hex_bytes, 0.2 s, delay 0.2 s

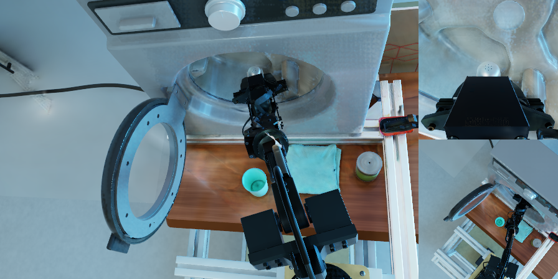R -88 676 383, -15 55 82, 99 2 17, 30. Camera 823, -24 90 37, 97 26 0

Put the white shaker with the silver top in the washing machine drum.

80E7F5803800800800FFF
